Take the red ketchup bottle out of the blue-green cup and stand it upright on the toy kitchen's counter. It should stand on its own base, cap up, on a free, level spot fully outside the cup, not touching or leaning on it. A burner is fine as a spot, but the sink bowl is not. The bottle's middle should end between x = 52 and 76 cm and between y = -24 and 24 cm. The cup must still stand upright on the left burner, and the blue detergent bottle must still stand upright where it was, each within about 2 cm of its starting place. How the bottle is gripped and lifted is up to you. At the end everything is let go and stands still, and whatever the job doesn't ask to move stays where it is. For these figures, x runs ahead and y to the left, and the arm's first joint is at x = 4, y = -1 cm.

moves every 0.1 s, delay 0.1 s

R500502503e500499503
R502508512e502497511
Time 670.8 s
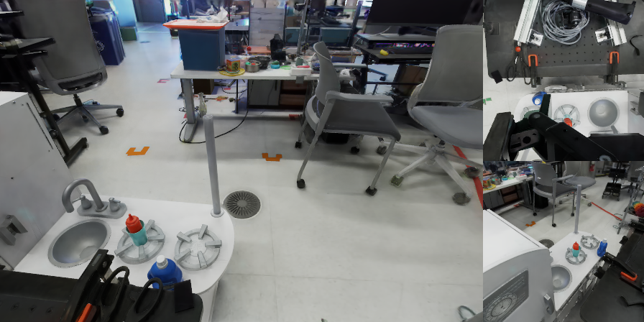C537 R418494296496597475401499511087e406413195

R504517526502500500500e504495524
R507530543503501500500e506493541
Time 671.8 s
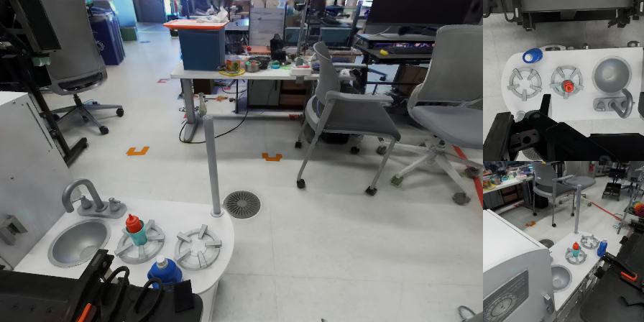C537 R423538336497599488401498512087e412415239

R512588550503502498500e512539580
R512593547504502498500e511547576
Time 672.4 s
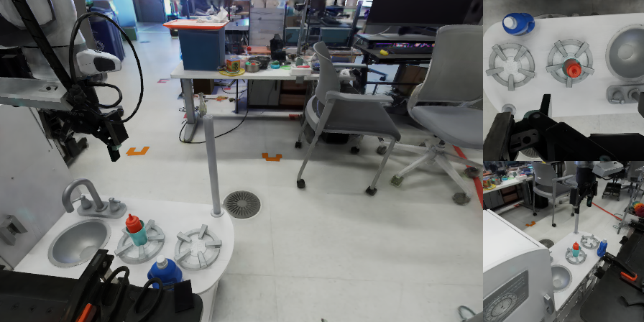C537 R426584350498600494401499513087e417435272

R507599514505502498500e508569551
R507581510505502498500e506560539
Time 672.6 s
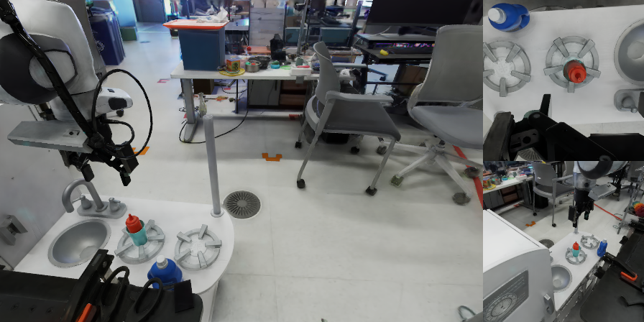C537 R426600350498600496401499514087e418445280

R505561509504502498500e504548528
R505540509503501498500e503534518
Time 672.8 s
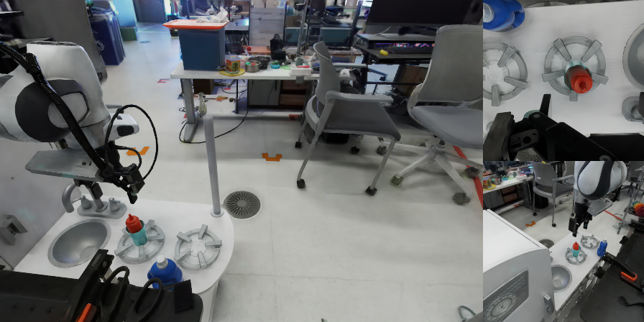C537 R426611350499600498401499514087e418452285

R505521511503501499500e502520510
R505508511
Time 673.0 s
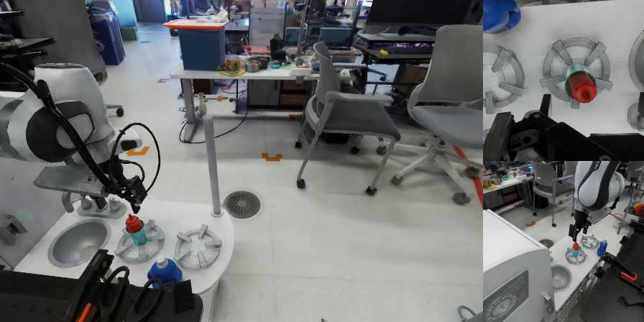C537 R426616350499600498401499514087e419456287

R505501511
R504500509
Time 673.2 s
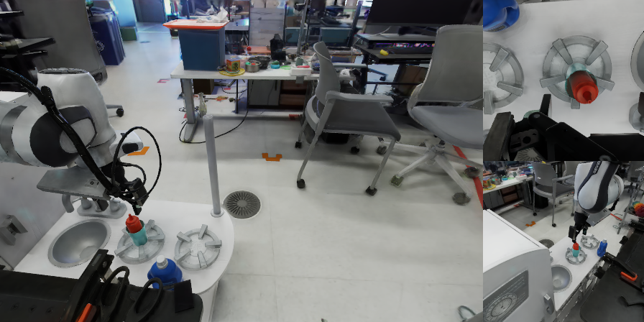C537 R427616351499600499401499514087e419457288

R504500508
R504501506
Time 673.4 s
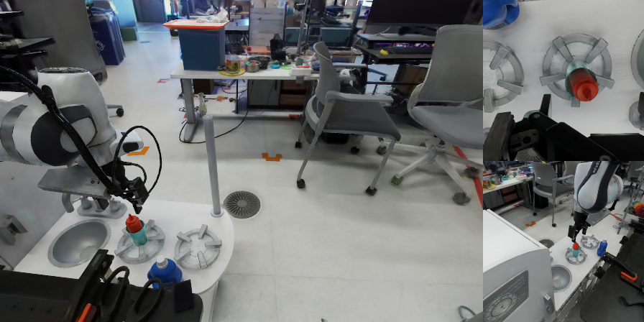C537 R427616351499600499401499514087e419457288

R503501505
R502502503
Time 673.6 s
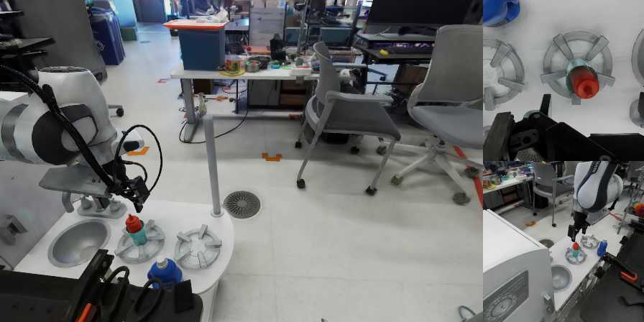C537 R427616352499600500401499514087e419457288

R501502502
R500502501
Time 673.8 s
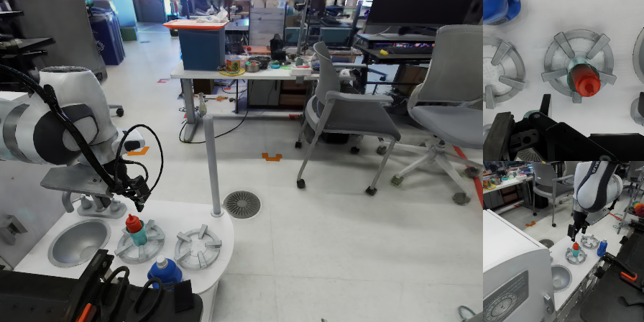C537 R428616352500600500401499515087e419458288

hold
hold
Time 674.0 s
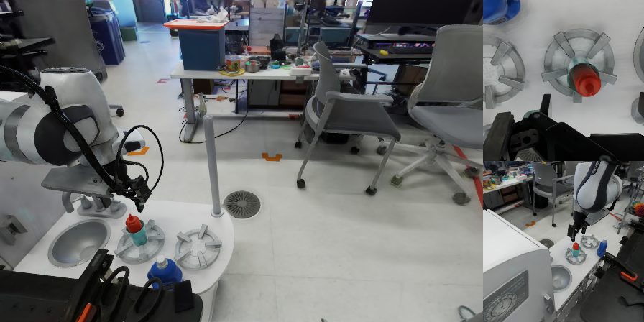C537 R428616352500600500401499515087e419458288

hold
hold
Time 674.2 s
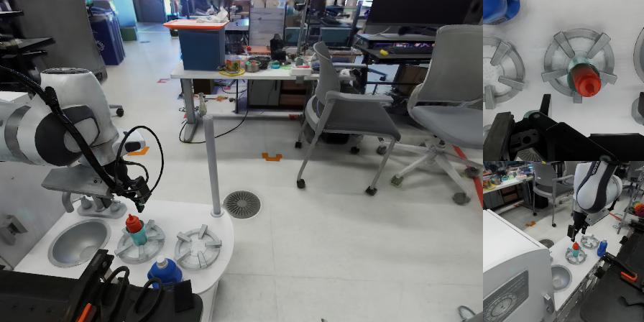C537 R428616353500600500401499515087e419459288

hold
R499511502
R498522505
R498534505
R498542505
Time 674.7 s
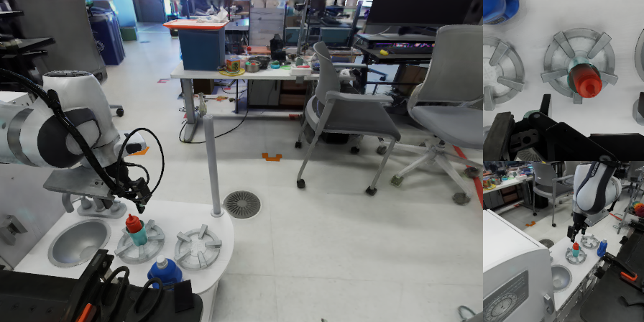C537 R428620353500600500401499515087e419461289

R497540505
R497535505
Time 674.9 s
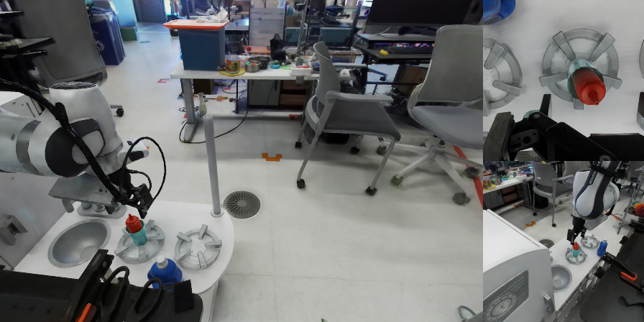C537 R428626353499600500401500515087e419466291

R498524505
R498515506
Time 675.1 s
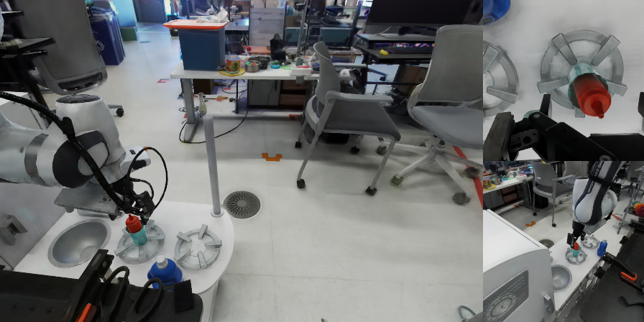C537 R428631353499600500401500515087e419470292

R498507505
R498503504
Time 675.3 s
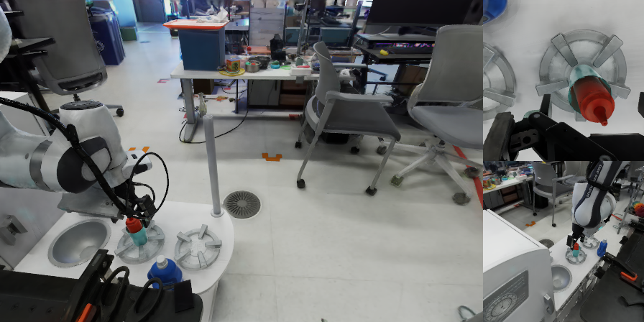C537 R428632353500600500401500515087e419472293

R498501503500500500460
R497500502500500500460
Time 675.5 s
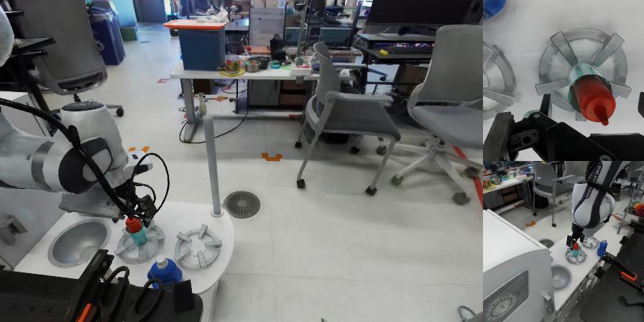C537 R428632354500600500401500515084e419472293

R497500502500500500460
R497501501500500500460
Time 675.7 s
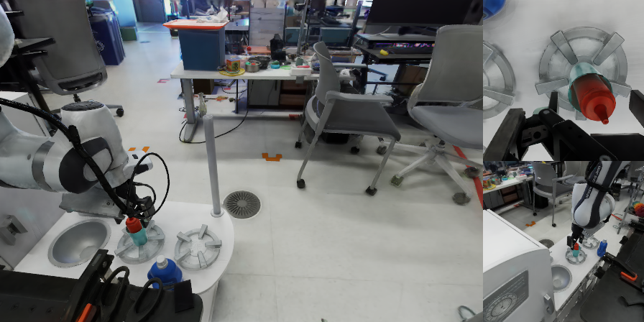C537 R428632354500600500401500515064e419472293

R497501501499500500460
R497501500499500500460
